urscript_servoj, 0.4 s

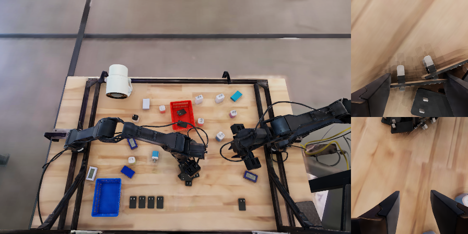R joints 14 54 40 -45 -1 0, -62 -232 136, -14 50 -86, 97 26 -1, 31. L joints -7 138 110 -53 3 -45, -76 -32 18, -8 -17 -98, -79 -59 16, 52. Camera -302 15 1041, 41 -1 -91, 0 -100 1
servoj([0.2525, 0.9462, 0.6896, -0.7834, -0.0252, -0.0078]) # right
rq_move(156) # right
servoj([-0.1262, 2.4065, 1.9184, -0.9172, 0.0565, -0.7895]) # left
rq_move(89) # left

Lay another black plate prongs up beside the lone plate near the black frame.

rq_move(160) # right
servoj([-0.1263, 2.3620, 1.9692, -1.0116, 0.0566, -0.7894]) # left
rq_move(119) # left
